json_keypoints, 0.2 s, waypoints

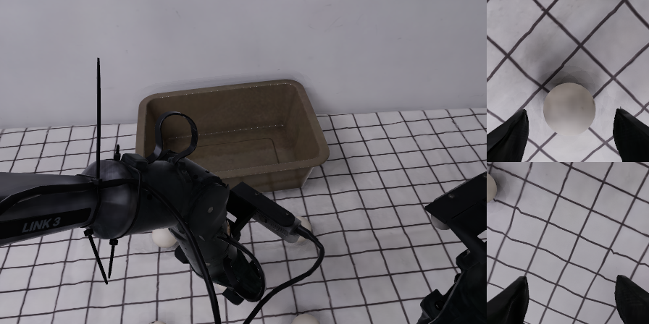R 189 -191 124, 16 9 -98, 49 -87 0, 62. L 283 54 39, 13 -10 -99, -66 -75 -1, 63. Camera 19 16 544, 69 1 -73, -2 -100 -4
{"right": {"points": [170.6, -201.5, 242.4, 169.4, -154.8, 124.5, 209.4, -226.5, 124.2]}, "left": {"points": [267.4, 65.3, 157.1, 255.8, 22.8, 38.1, 310.6, 84.6, 39.4]}}

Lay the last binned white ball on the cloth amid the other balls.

{"right": {"points": [170.5, -201.6, 242.3, 169.2, -154.2, 124.5, 209.7, -227.1, 124.2]}, "left": {"points": [256.0, 75.1, 214.0, 246.8, 30.3, 95.6, 301.5, 92.9, 96.8]}}
